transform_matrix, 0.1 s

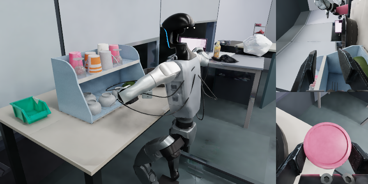R 120 -594 119, 35 -67 -66, -88 -48 2, 64. L 198 -18 149, -4 -97 22, 12 -22 -97, 36. Camera -343 922 528, 49 -78 -37, -85 -53 0
right matrix: 0.326 -0.880 0.347 0.120 -0.574 -0.475 -0.667 -0.594 0.751 0.018 -0.660 0.119; gripper: 0.064
left matrix: -0.991 0.124 -0.042 0.198 0.014 -0.225 -0.974 -0.018 -0.130 -0.967 0.221 0.149; gripper: 0.036

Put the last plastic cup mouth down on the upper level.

right matrix: 0.312 -0.879 0.361 0.123 -0.573 -0.477 -0.666 -0.594 0.758 0.001 -0.653 0.122; gripper: 0.047
left matrix: -0.991 0.125 -0.041 0.198 0.012 -0.225 -0.974 -0.018 -0.131 -0.966 0.221 0.149
